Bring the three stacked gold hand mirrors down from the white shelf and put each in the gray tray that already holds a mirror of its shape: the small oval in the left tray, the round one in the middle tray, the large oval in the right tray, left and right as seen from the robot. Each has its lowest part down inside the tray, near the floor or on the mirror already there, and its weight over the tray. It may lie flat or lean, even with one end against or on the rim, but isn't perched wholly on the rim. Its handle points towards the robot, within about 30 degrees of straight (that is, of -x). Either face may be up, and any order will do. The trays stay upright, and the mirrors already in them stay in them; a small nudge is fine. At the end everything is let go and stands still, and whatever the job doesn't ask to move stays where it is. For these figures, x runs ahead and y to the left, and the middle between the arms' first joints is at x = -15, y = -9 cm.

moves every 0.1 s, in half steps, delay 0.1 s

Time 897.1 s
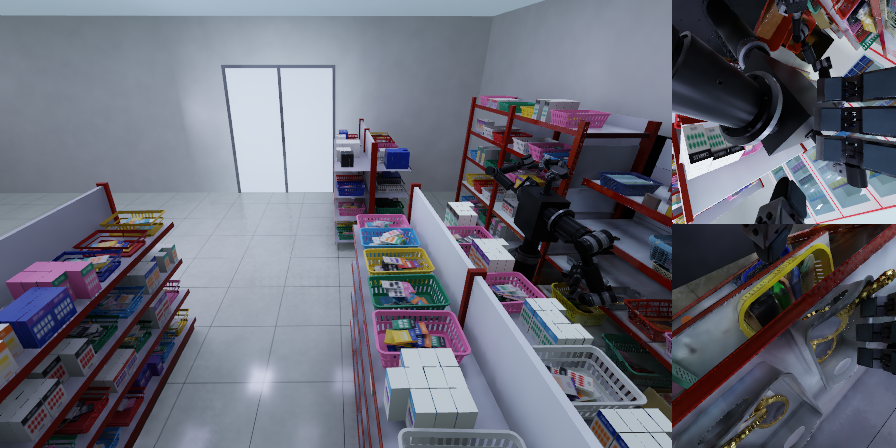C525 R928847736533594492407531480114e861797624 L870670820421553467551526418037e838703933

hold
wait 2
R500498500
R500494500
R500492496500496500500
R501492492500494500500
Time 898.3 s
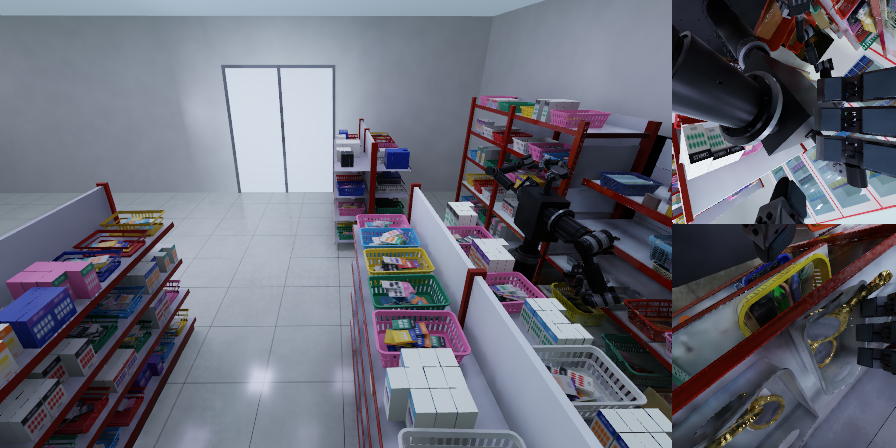C525 R926845734532595495408530473114e862795619 L870670820421553467552526418037e838703933

R503496486500490498500
R503498492
R504500496e490502499
Re484504503
hold
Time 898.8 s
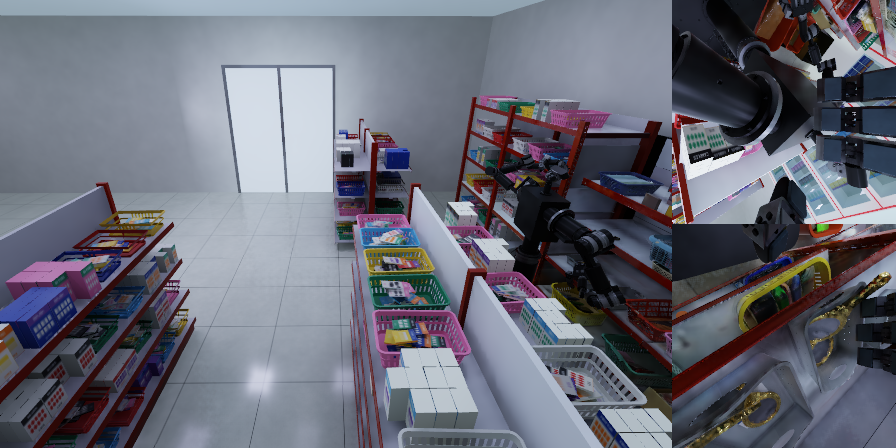C525 R927844731533594497410530468114e865793615 L870670820421553467551526418037e838703933

hold
hold
hold
hold
hold
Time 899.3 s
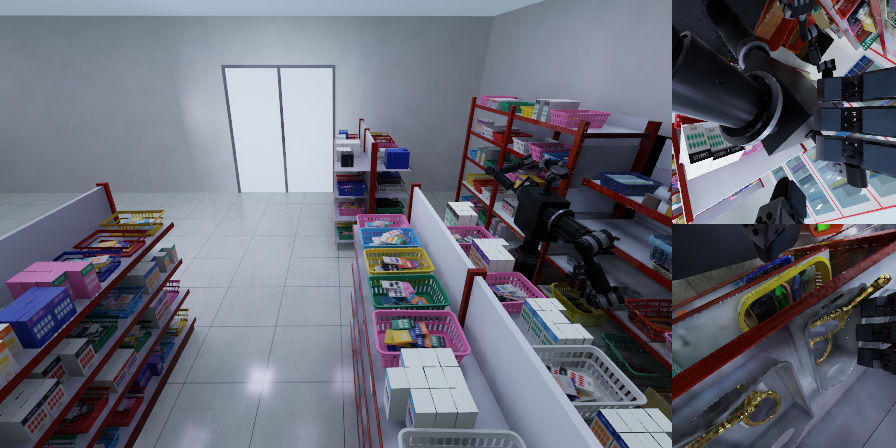C525 R927844731533594496410531468114e864793615 L870670820421553467551526418037e838703933

hold
hold
R500498496
R501498492500496500500
R501498492
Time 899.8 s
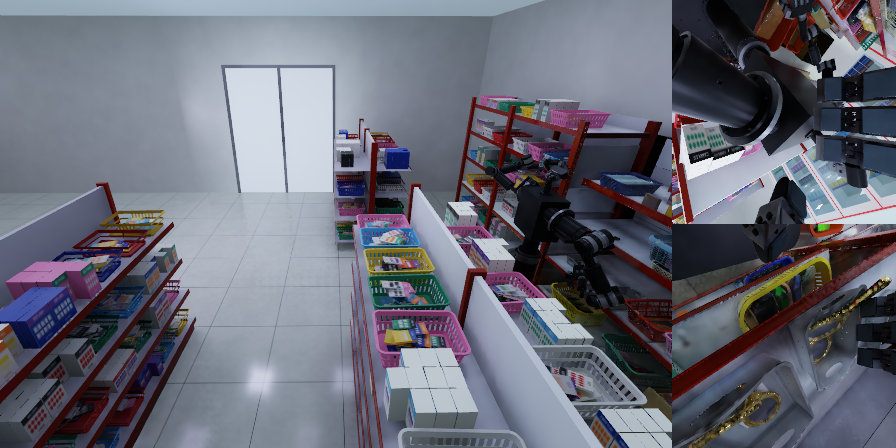C525 R926844731533594497410530468114e864793615 L870670820421553467551526418037e838703933

R503498490500496500500
R501498490500494500500
R503498490e491498493
R503498494e484502500
R502502496
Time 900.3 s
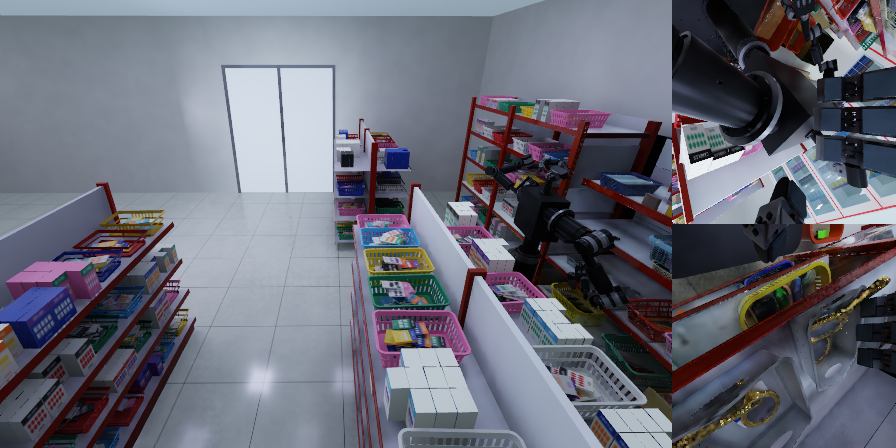C525 R927844729533594498412530464114e865791612 L870670820421553467551526418037e838703933

hold
hold
hold
R502500496500496500500
R501498490
R505498487500496500500
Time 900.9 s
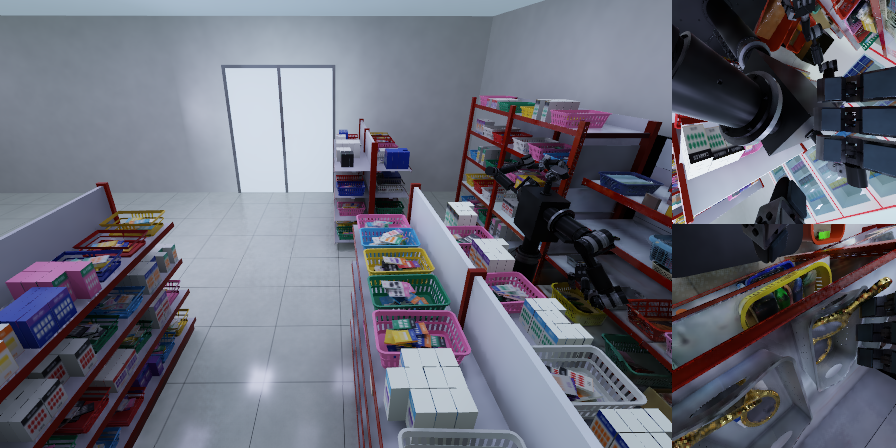C525 R927844728533595498412530463114e865791612 L870670820421553467551526418037e838703933

R503500488500494500500
R505498487e495496492
R505498487500496498500e489498495
R501502492
hold
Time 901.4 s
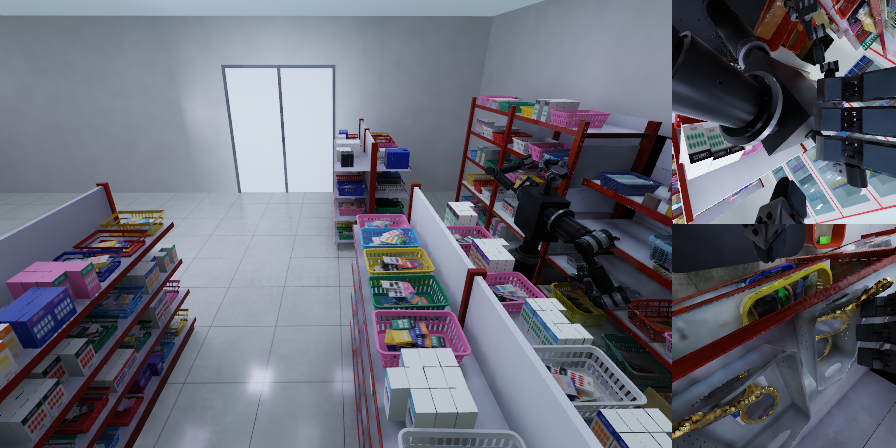C525 R927843726533594500414530459114e866790609 L870670820421553467551526418037e838703933

hold
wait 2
R502500496500498500500
R503500490
R505500487498496500500
R503500488
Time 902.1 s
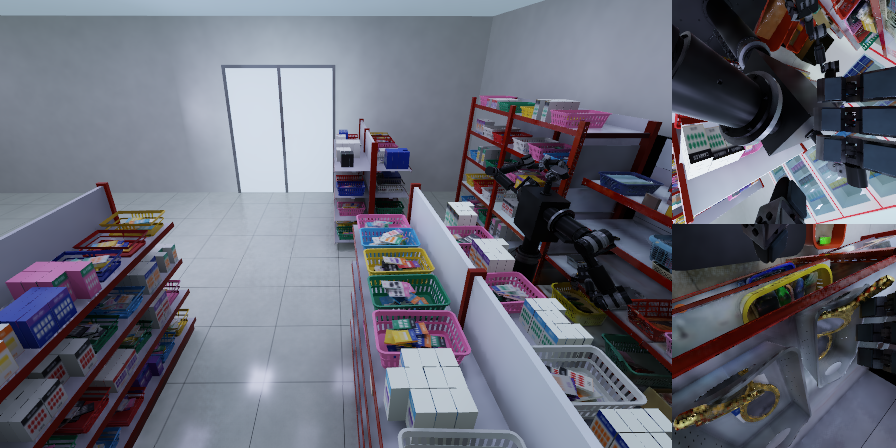C525 R928844724533594500414530458114e866789608 L870670820421553467551526418037e838703933

R503500492e490500499
Re486504503
R500502500
R498500504
R501500506
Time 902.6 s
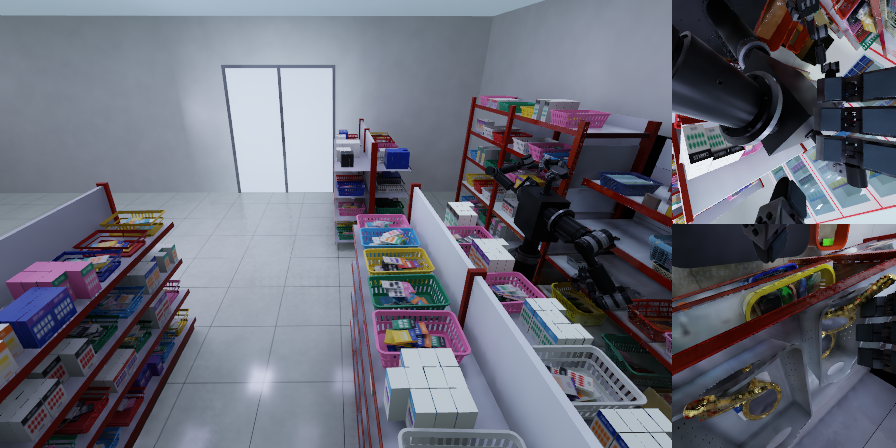C525 R928844722533594500415530457114e866789608 L870670820421553467551526418037e838703933

R501500506
R501500508
R501500508e489508511
R501500506e487506509
hold
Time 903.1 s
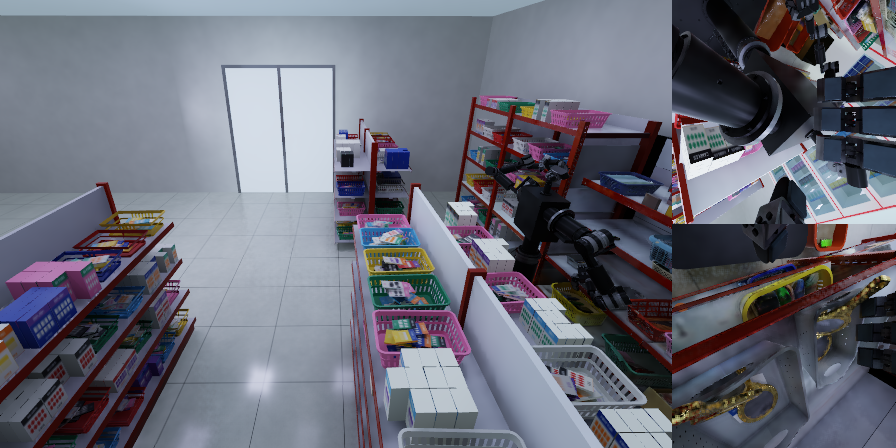C525 R928843725533594500415530457114e866790609 L870670820421553467551526418037e838703933

hold
hold
hold
R500490502
R500480504
R500464502
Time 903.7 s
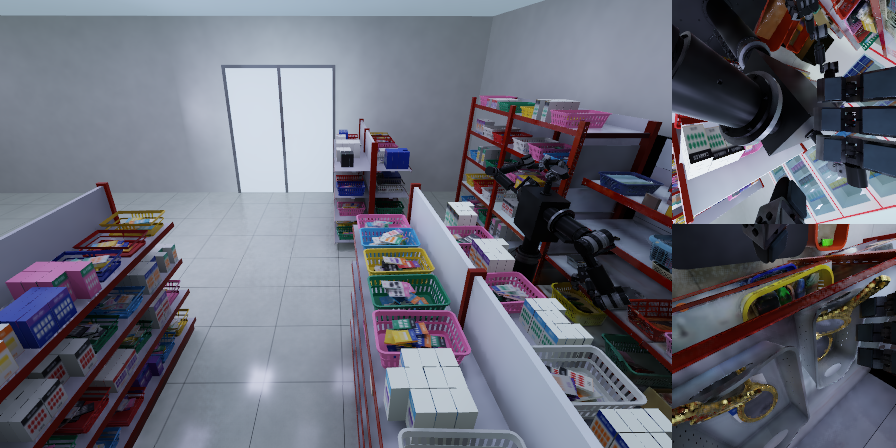C525 R928843725533594500415530457114e865789609 L870670820421553467551526418037e838703933

R500454500
R495428488500502500500
R492406477500506500500
R485402447500520500500
R480410419500530500500
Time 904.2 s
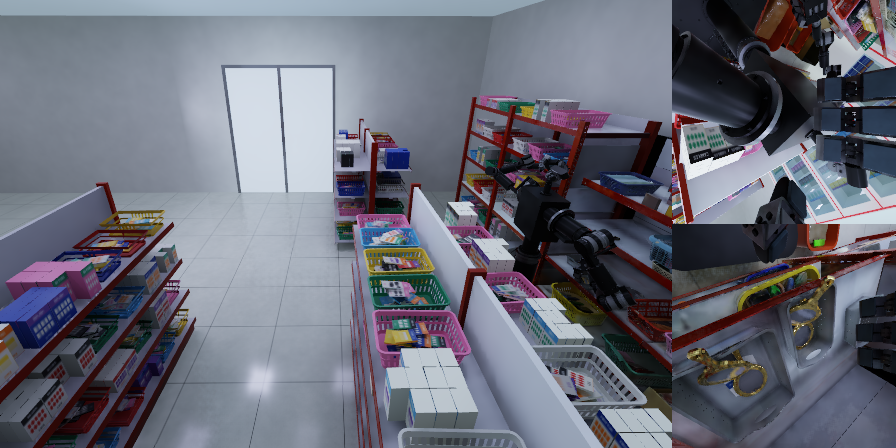C525 R927824722534594499413531461114e862784601 L870670820421553467551526418037e838703933

R472434398500528502500
R471448388500524502500
R473464382498516502500
R474474376498510502500
R485486427
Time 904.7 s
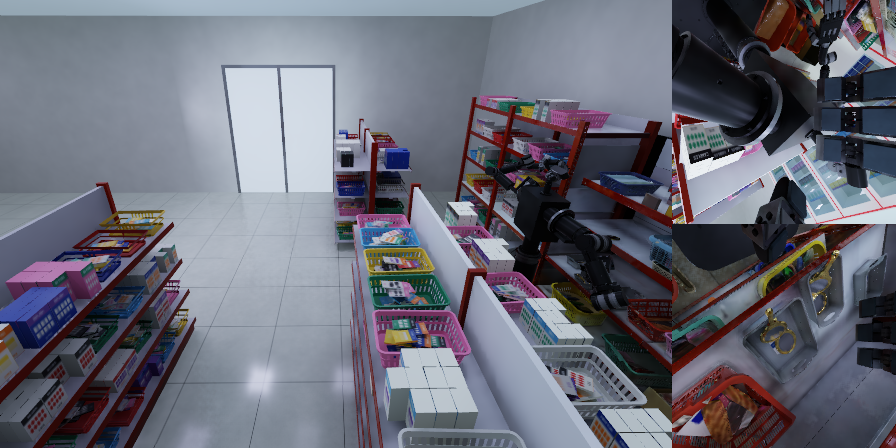C525 R921808695533594492407531479114e838771588 L870670820421553467551526418037e838703933

R492498481
hold
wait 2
L502500504498502504500e506500503
L507504511497508510500e521500510
L518508524494518519500e544500520
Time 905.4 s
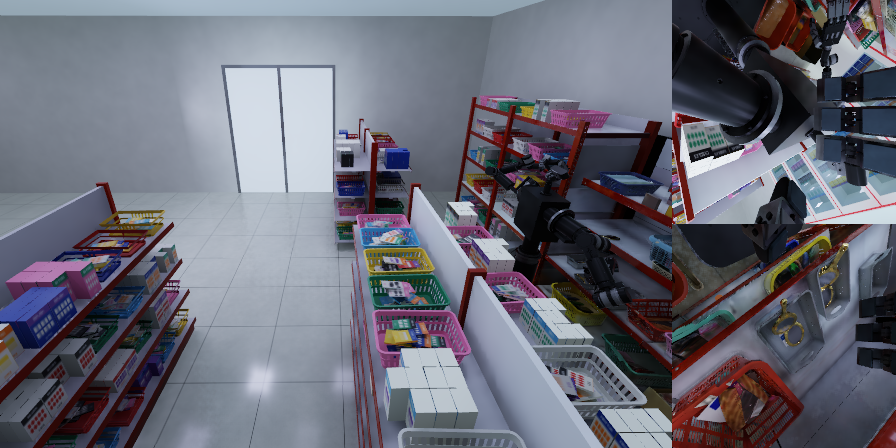C525 R920806688532594491407530480114e835764583 L870670821420551468550526417037e840704933

L527512536491526529500e567504528
L534516543485530538500e583514530
L541524546480534544500e593524529
L547530550475538553500e603534526
L551536553469538559500e604548520
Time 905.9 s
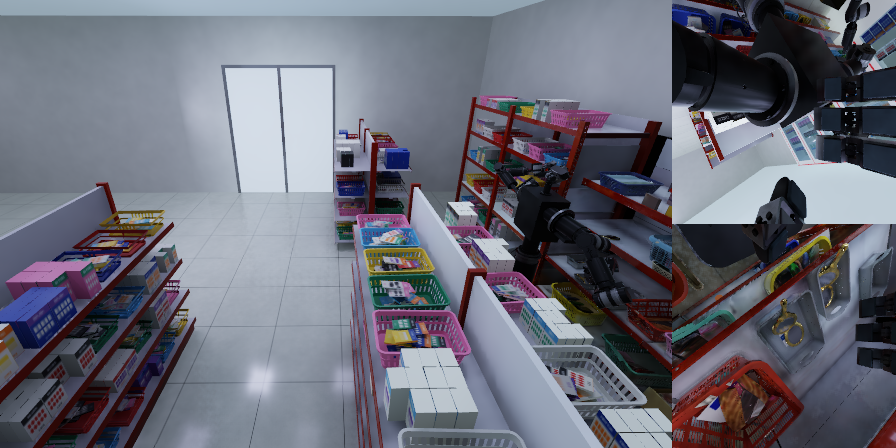C525 R920807688532594491407530480114e835764583 L879675831403520486519525405037e859708940

L553542551466536561500e598564513
L555548549462532566500e589576504
L555554547460524570500e570584497
L552560543463518572500e551588491
L546564538464512570500e537588484
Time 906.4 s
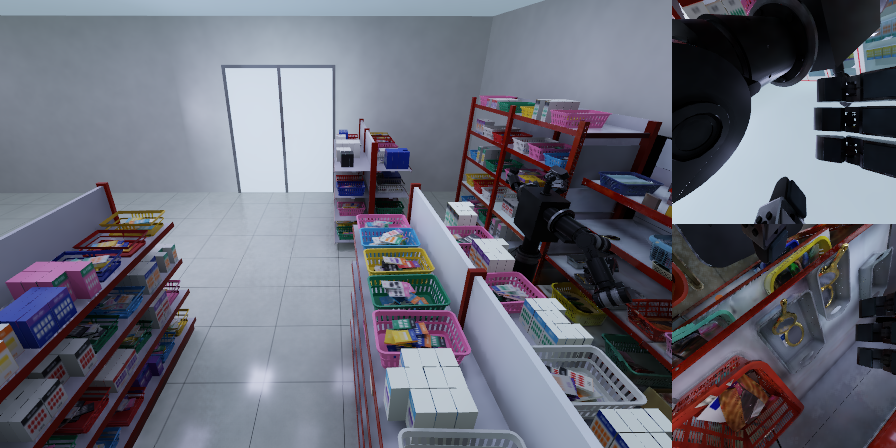C525 R920807688532594491407530480114e835764583 L892687844408464516486492401037e880725942

L539564530468506567500e522586482
L532562525474502563500e508578481
L524558520479500556500e498568480
L517550514484498548500e490556483
L513538509489498535500e487542487
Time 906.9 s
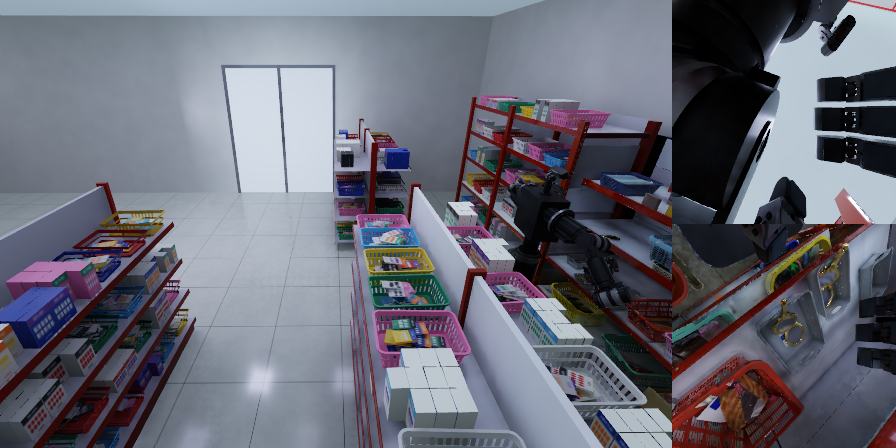C525 R920807688532594491407530480114e835764583 L900703850440426532496463407037e885744938

L507522505494500521500e491524493
L502508502497500508500e498510496
hold
hold
hold
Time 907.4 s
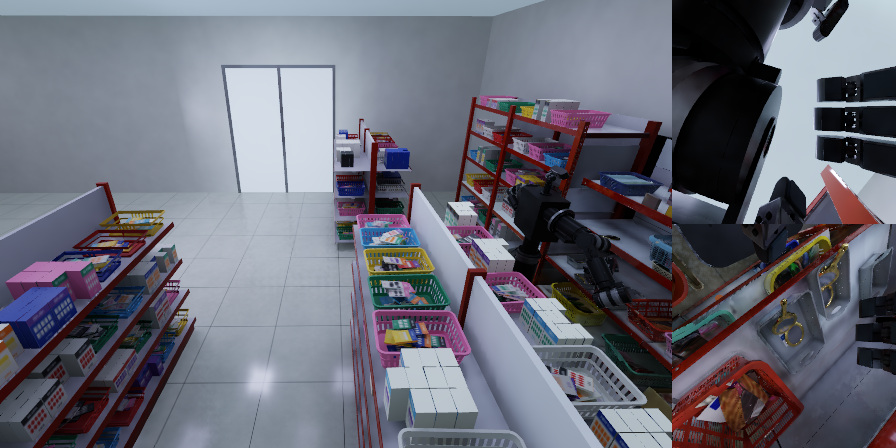C525 R920807688532594491407530480114e835764583 L902707851450420535502459409037e884752934

hold
L510524501475502494500
L520546502449504491500
L526548494439508492500
L527542487439512492500e505640363
L531538483441514491500e503614357
L534534481441516493500
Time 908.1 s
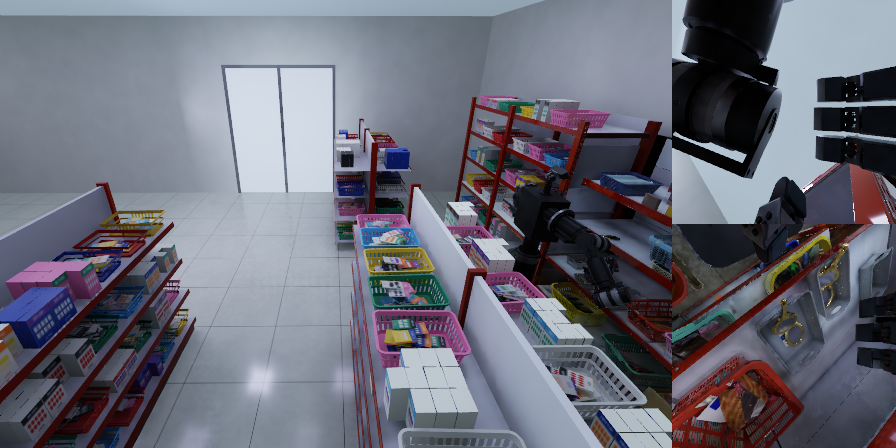C525 R920807688532594491407530480114e835764583 L908718850450448569492423437037e887781910

L538530478441520495500
L542528478443522495500
L546528476443526495500
L550528473445528495500e516520370
L553528469445528495500e510510376
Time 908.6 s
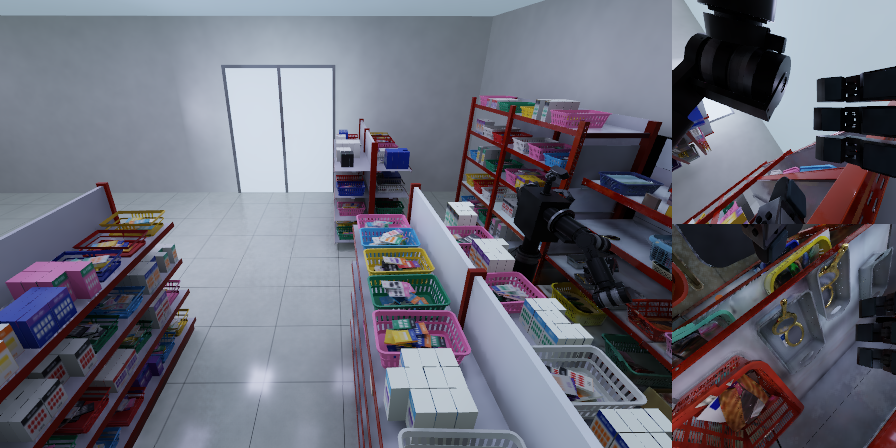C525 R920807688532594491407530480114e835764583 L920726845467494594481403487037e894796874

L555528467447526495500
L561526462447528495500
L565528460447530497500
L568530453448530499500
L572530449448530499500
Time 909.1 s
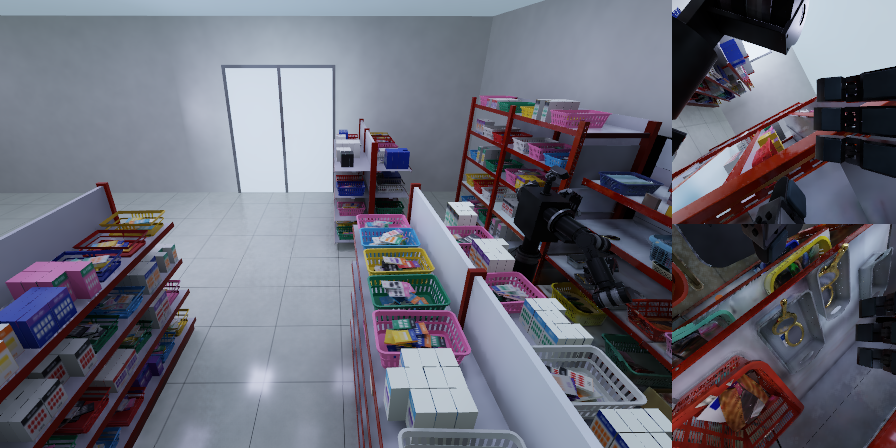C525 R920807688532594491407530480114e835764583 L936734835494541591481410540037e899794845

L575532443446530501500
L576534437446532505500
L577536426448532507500
L579540418451532511500
L576544410451532517500
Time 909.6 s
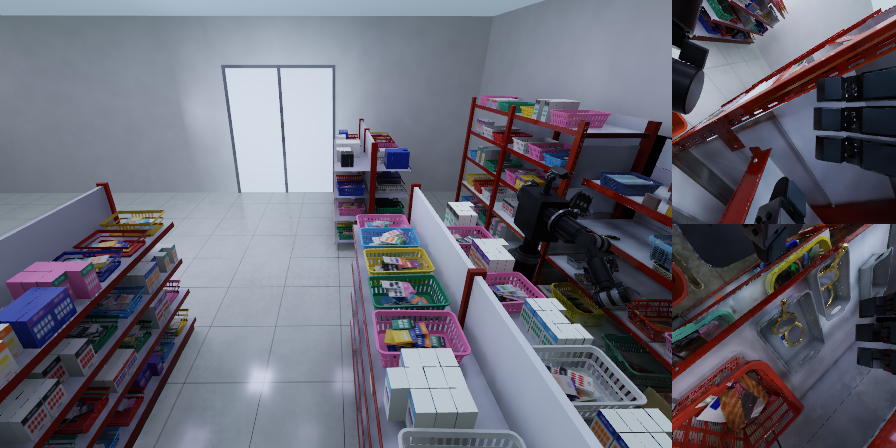C525 R920807688532594491407530480114e835764583 L957744818515579559502440580037e902786825

L573546403452532519500
L564550394456534520500
L558552388458534524500
L543546400466530523500
L528540413472526519500
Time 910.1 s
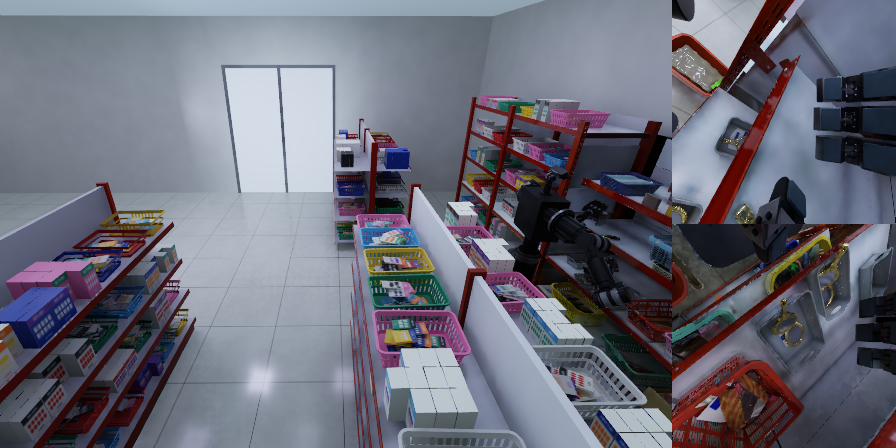C525 R920807688532594491407530480114e835764583 L974757792509598517535480591037e901779813

L516530432477520514500e513486491
L511524447483516512500e520488496
L508510473493508507500
L501502492
hold
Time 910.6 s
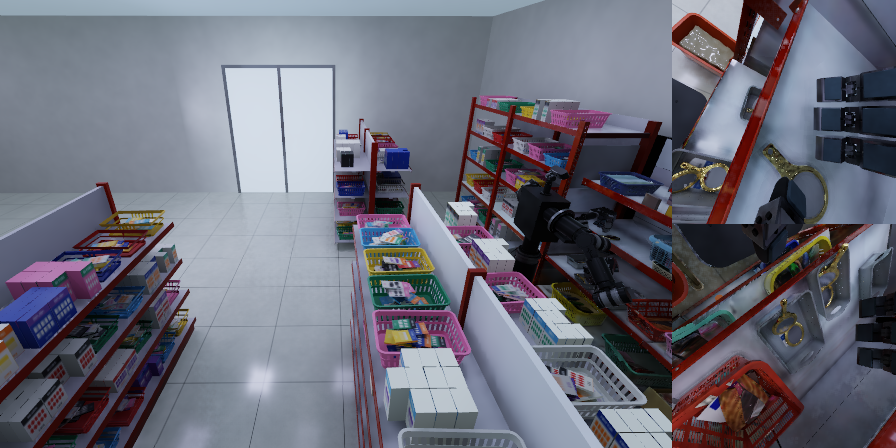C525 R920807688532594491407530480114e835764583 L978763778500600502549498587037e902776810

hold
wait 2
L498526498500504500494
L496552496498510500494
L498554498500508500500
L500542500
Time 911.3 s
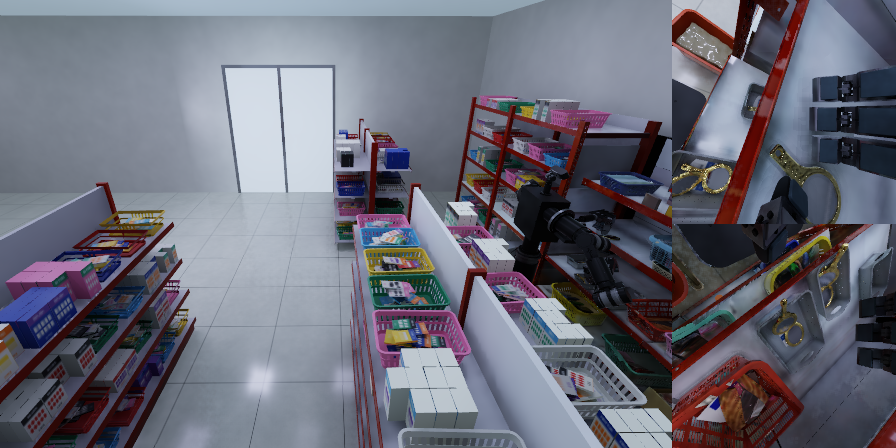C525 R920807688532594491407530480114e835764583 L978769777500600501552499585030e901779813

L500530502e508508517
L500520502e513504513
L500512502
L500504500
hold
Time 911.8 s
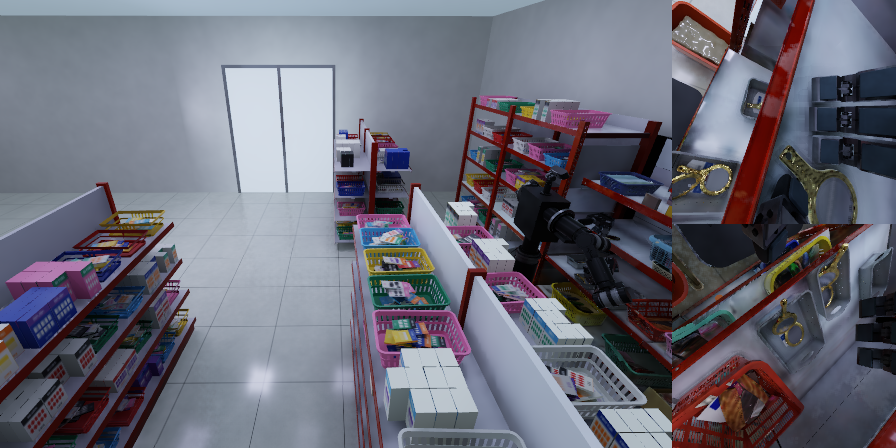C525 R920807688532594491407530480114e835764583 L978773777502600500553499585030e901781817

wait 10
L500506502
L500508502
L498506502
L498506502
L500506502
L500504502
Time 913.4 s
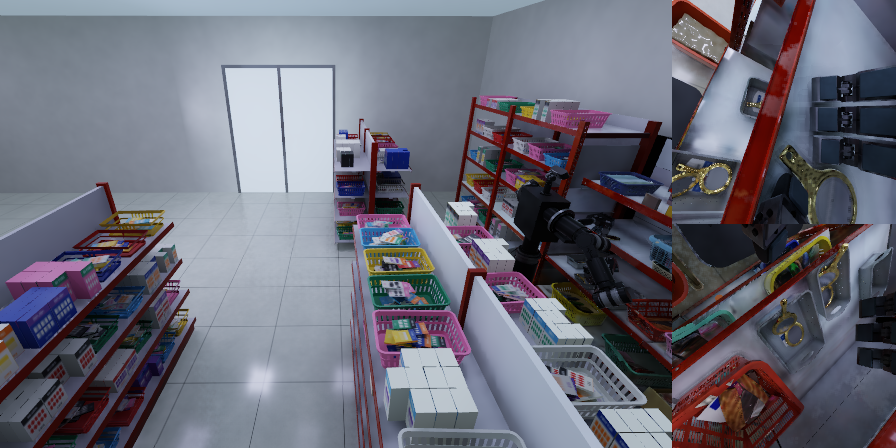C525 R920807688532594491407530480114e835764583 L978773777503600499553499585030e901782817

L498504502
L498504502
L498504502
L498504502
L500506502
L500504502
L498504502
L498504502
L498504502
L498504502502498502487
L500504502502498502487
L500504502
L498508504
hold
L498504502e515498507
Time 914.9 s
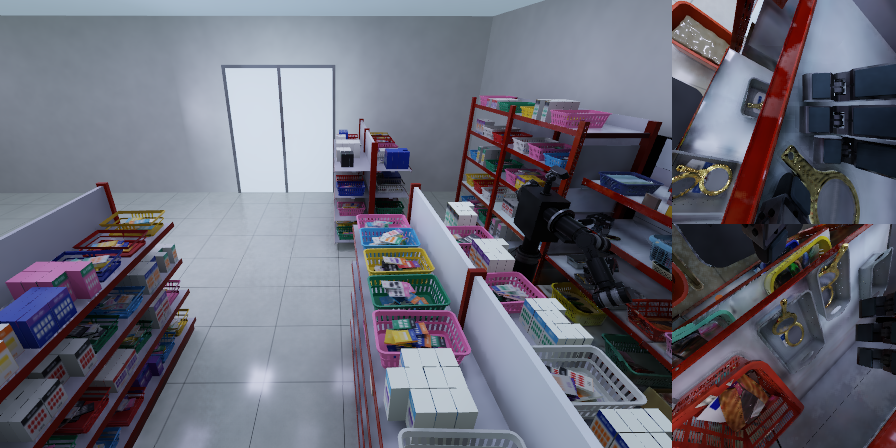C525 R920807688532594491407530480114e835764583 L978774777503600500553499585017e901781816

L500502502e517498506
L500498502
L498498502
L500498502
L500498500
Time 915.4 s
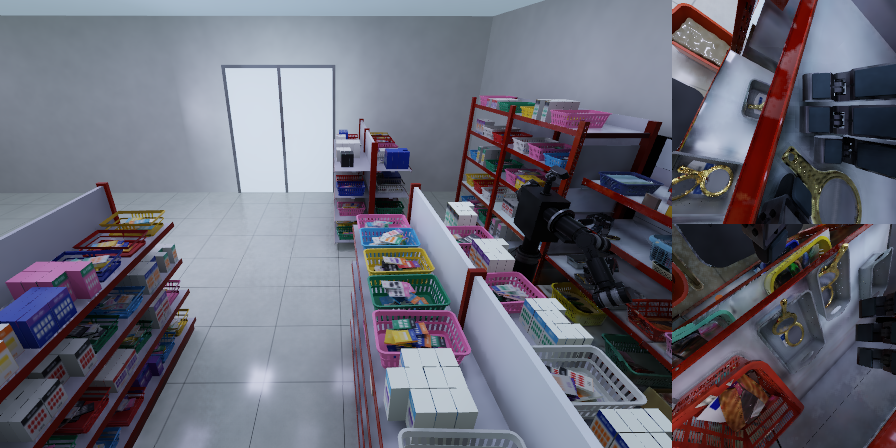C525 R920807688532594491407530480114e835764583 L978774777502600501553498585017e903781817

L500496500
hold
L500498500e514496505
L500496502e517496506
L500496502
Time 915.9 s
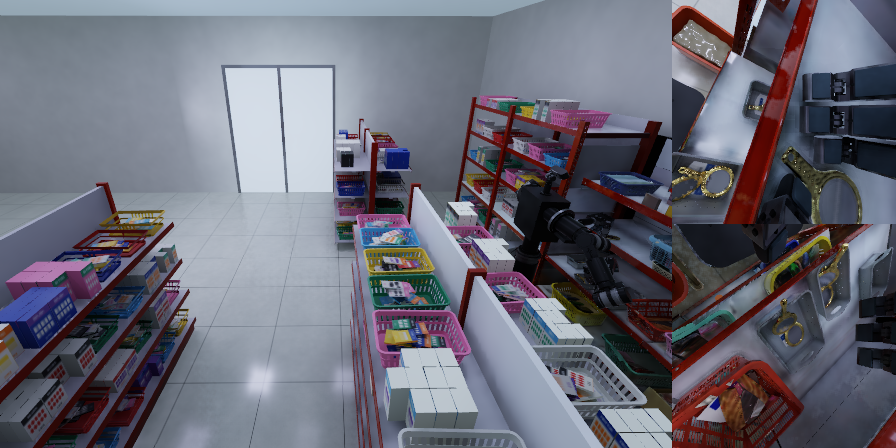C525 R920807688532594491407530480114e835764583 L977774777501600501552499585017e904780817

L500494500
L500494500
L500490500
L500486500
L496478500
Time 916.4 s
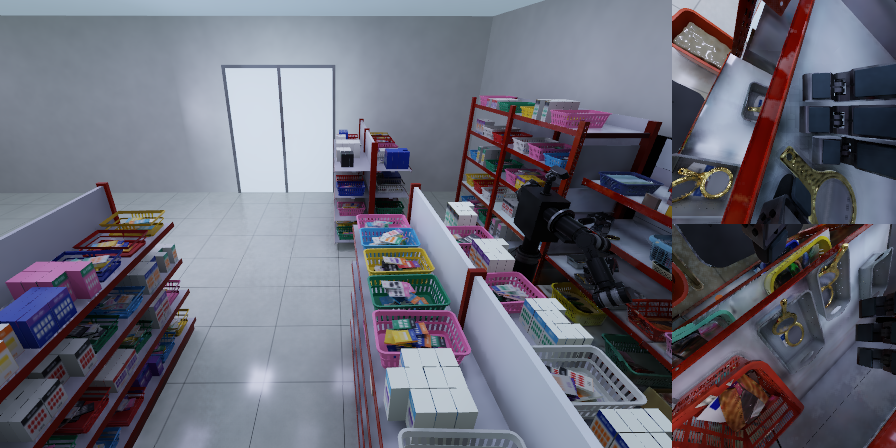C525 R920807688532594491407530480114e835764583 L978772778501600502552498585016e906779817

L492474501e518486494
L488460499e519482490
L500500500
L500500500
L496496504
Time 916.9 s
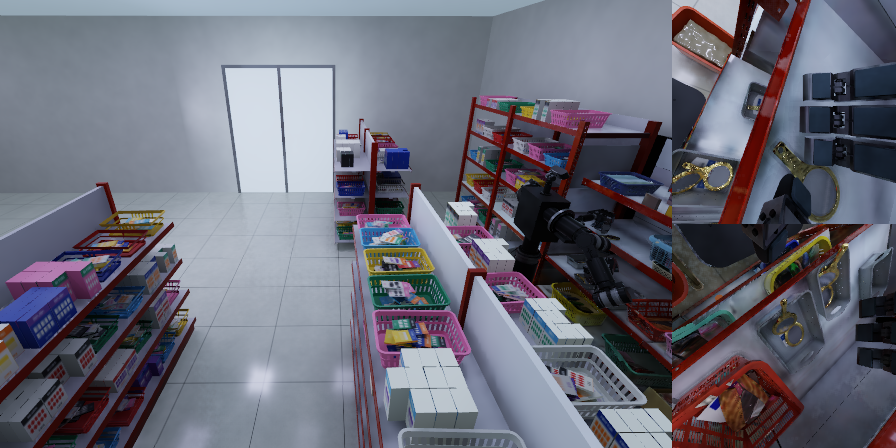C525 R920807688532594491407530480114e835764583 L976767778501600501552498585016e908777815

L498492498
L500500500
hold
L508502497500500502517
L516506495500498502517
L510516497500498500505
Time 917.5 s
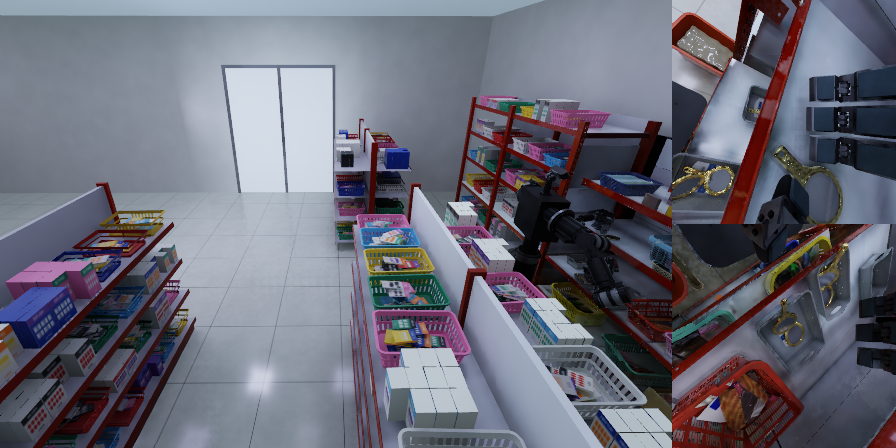C525 R920807688532594491407530480114e835764583 L977767778500600502552498585031e908777815

L502520500
L500524500
L500524500
L500520502e505506512
L500516502e507504511
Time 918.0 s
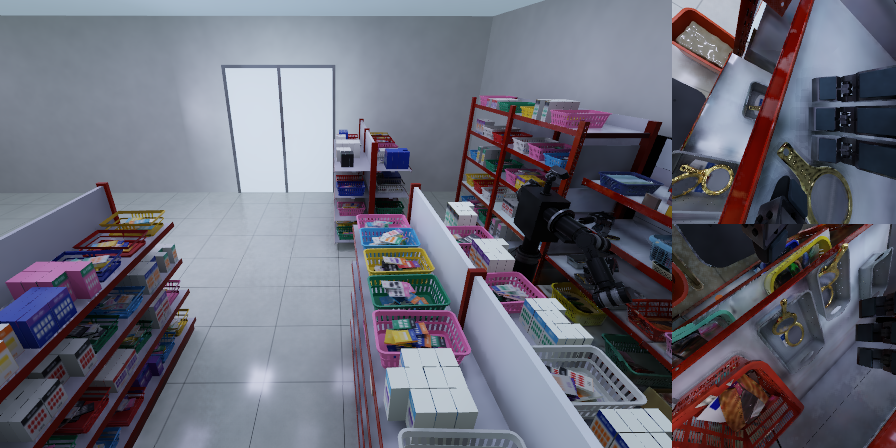C525 R920807688532594491407530480114e835764583 L978772777500600501552499586033e907778816

L500514502
L500514500
L500508500
hold
hold
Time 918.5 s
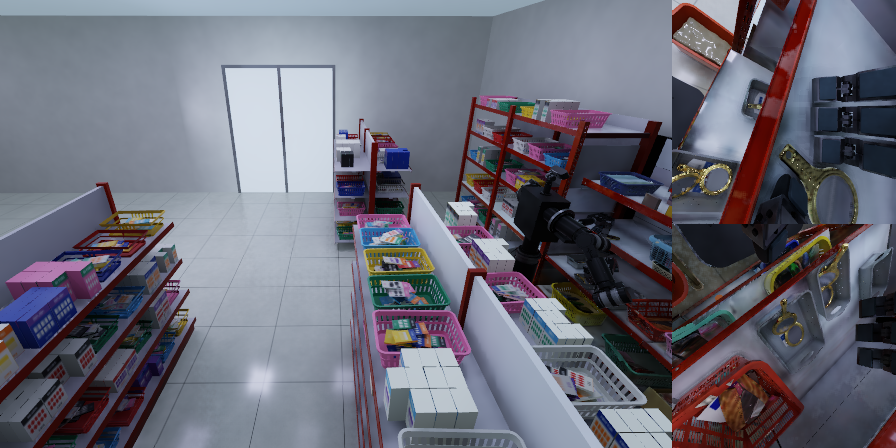C525 R920807688532594491407530480114e835764583 L978773777502600500552499586032e908779817

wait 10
L498504500500500502481
L498504500500500502481
L500504502
L500504502
hold
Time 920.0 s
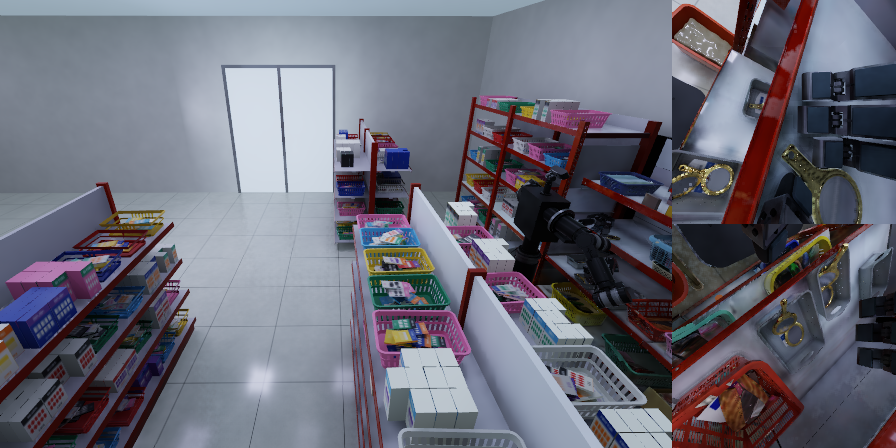C525 R920807688532594491407530480114e835764583 L978774777501600500552499585013e908779818

hold
hold
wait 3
L500490500500500500518
L500476500500500500518
L500480500500500500506
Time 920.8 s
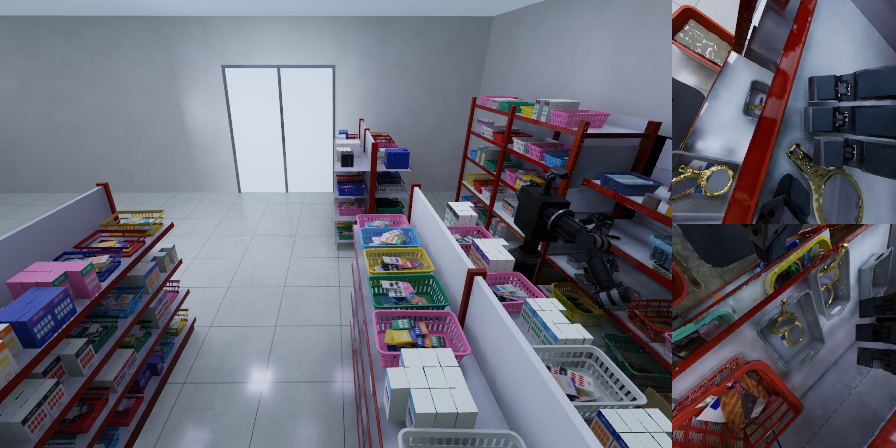C525 R920807688532594491407530480114e835764583 L978773777501600501552499586028e908778817

L500488500
L500494500
hold
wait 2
L500492500
L500484500
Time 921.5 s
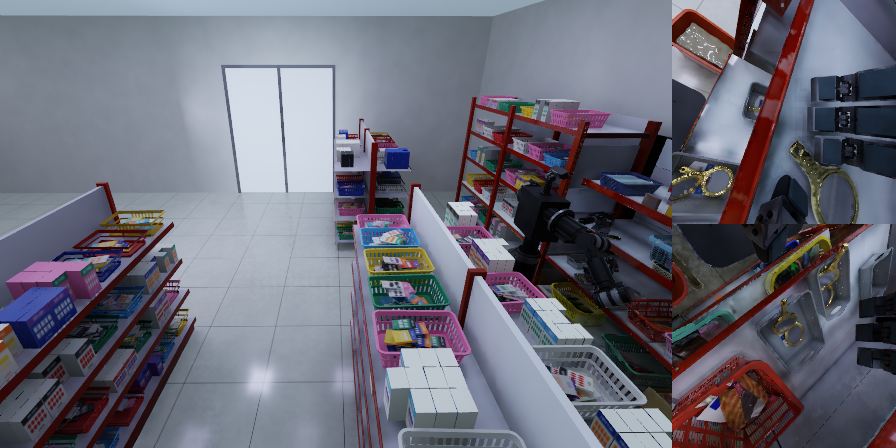C525 R920807688532594491407530480114e835764583 L978771777500600502552499586030e909777817

L506484503498502504500
L511488507497504508500
L511496509497504508500
L511502509497504508500
L507510505
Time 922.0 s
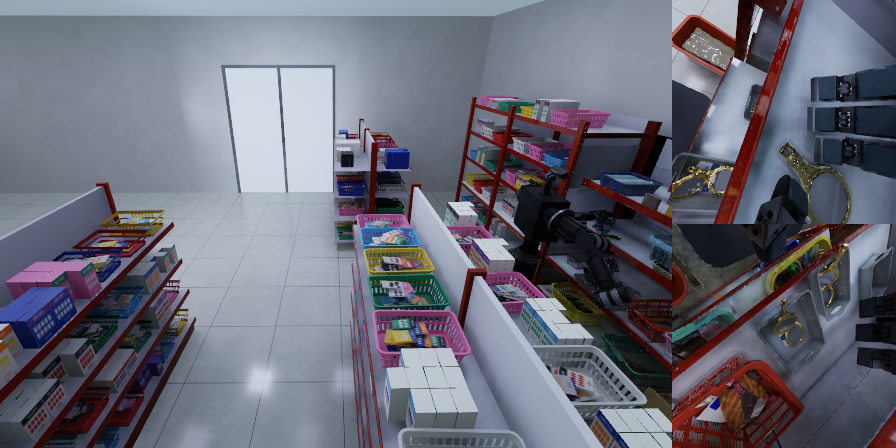C525 R920807688532594491407530480114e835764583 L979769779494600500554503584030e911776816

L502514502
L502514500e507502511
L500518500e507504511
L500518502
L500516500
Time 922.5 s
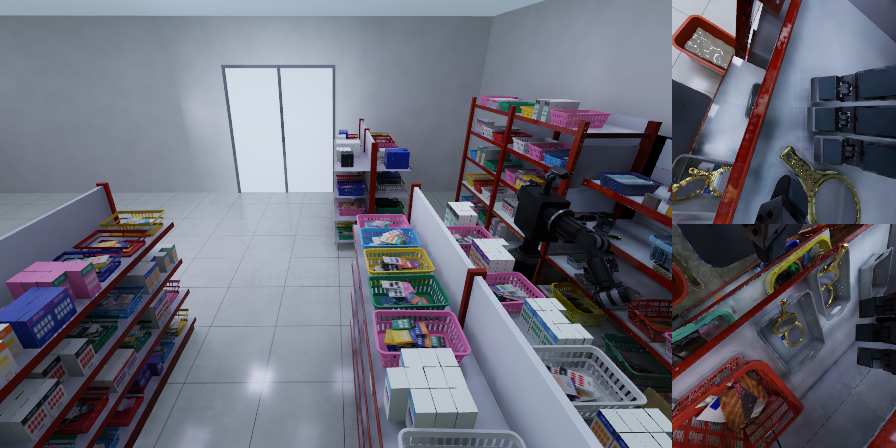C525 R920807688532594491407530480114e835764583 L980772779493600499554505584030e912777819

L500514500
L500514500
L500508500
hold
hold
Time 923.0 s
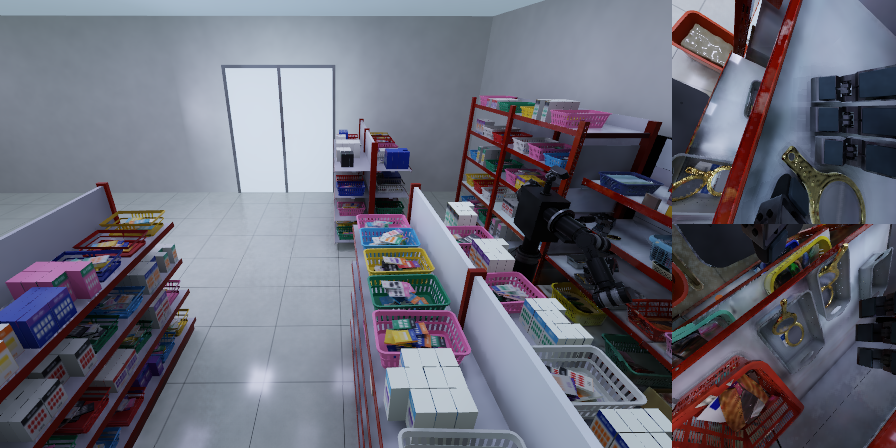C525 R920807688532594491407530480114e835764583 L980774779494600498554504584030e911778820

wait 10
L500504500500500500495
L500506500500500500495
L500504502
hold
hold
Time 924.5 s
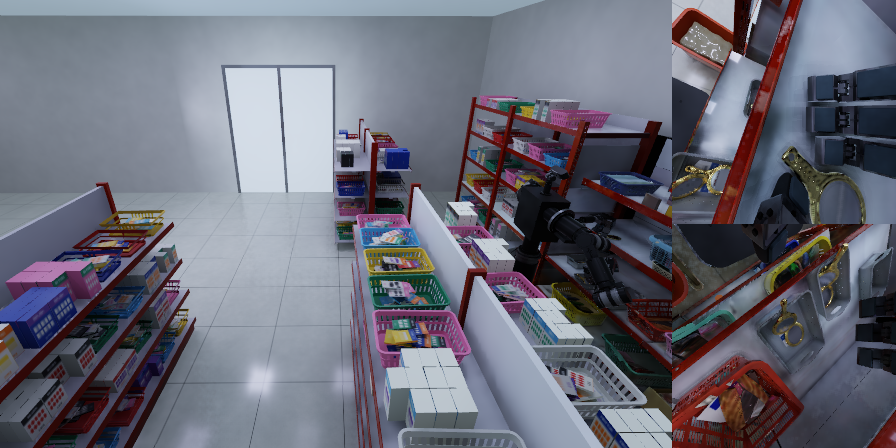C525 R920807688532594491407530480114e835764583 L980774779495600498555505584025e911778820

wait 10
L498504500
L498506500
L500504502
hold
hold
L498504502
L498504502
hold
hold
hold
hold
hold
hold
hold
hold
L500504502500500502495
L500504502500500502495
hold
hold
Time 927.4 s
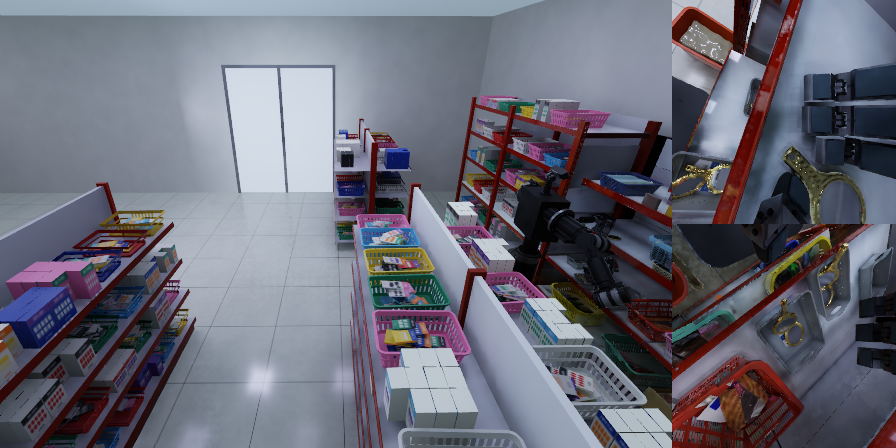C525 R920807688532594491407530480114e835764583 L980774778495600497555505584019e911778820

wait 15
L498502502
L498500502
L500500502
L500498502
hold
L498498502
L500496500
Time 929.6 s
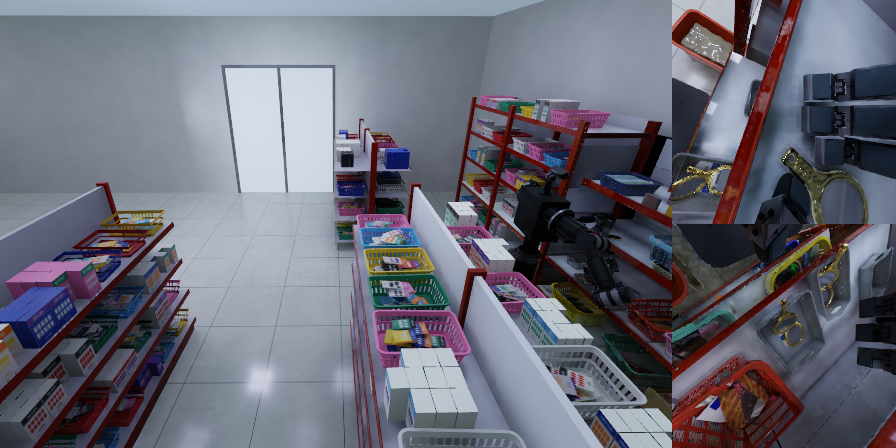C525 R920807688532594491407530480114e835764583 L980774779494600498555505584019e911778820

hold
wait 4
L500498500
L500496500
L500496500
L500496500
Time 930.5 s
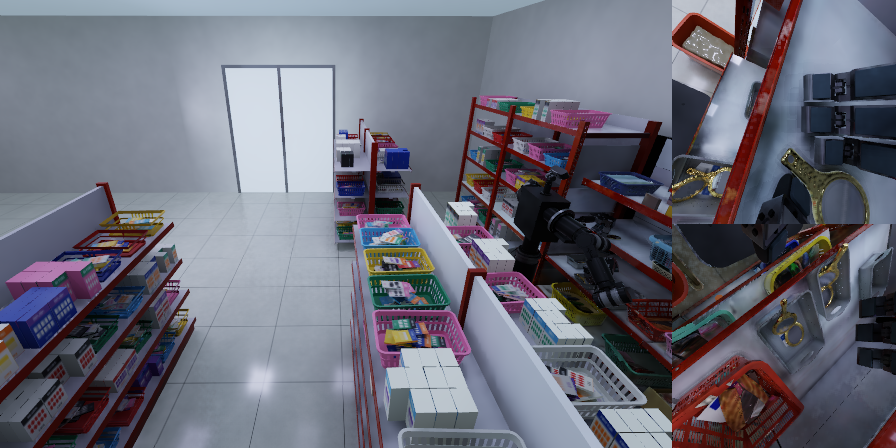C525 R920807688532594491407530480114e835764583 L980774779493600499554505584019e912778820

L500496500
L500496500
hold
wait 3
L500496500
L500494500
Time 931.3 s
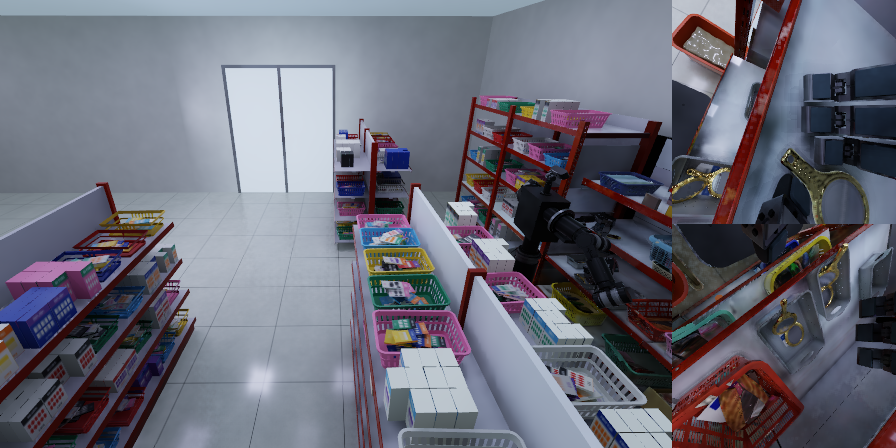C525 R920807688532594491407530480114e835764583 L980773780493600499554504584019e912778819

L500494498
L500494498
L500494500
L500494500
L500494500
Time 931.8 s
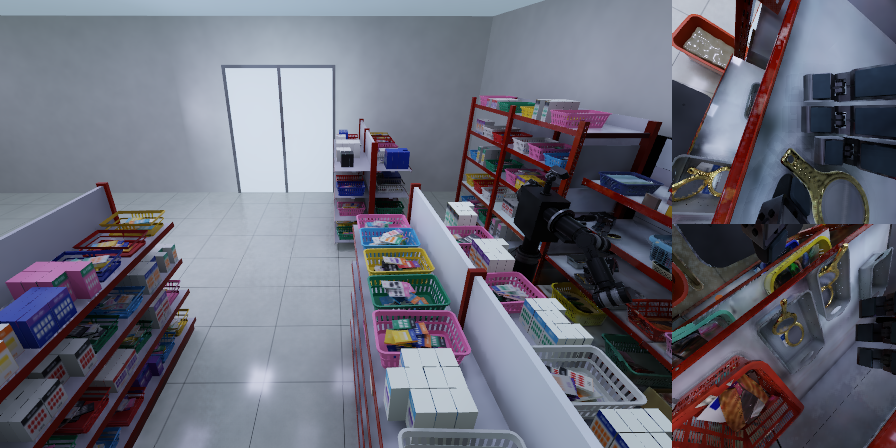C525 R920807688532594491407530480114e835764583 L980772779493600499554505584019e912777819

L500494500
L500496500
hold
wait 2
L500486502504496498500
L498474504508494495500
